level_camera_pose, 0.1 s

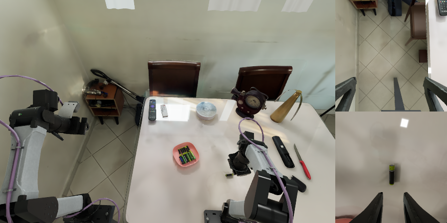R 333 812 301, 1 100 -1, 17 -1 -99, 26. L -389 580 402, 1 88 48, 100 2 -5, 90. Camera 885, 0 76 64, 100 0 0
R583703325501600499517499401026 L403645351501588548600502495090

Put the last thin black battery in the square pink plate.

R583704325500600501515501401026
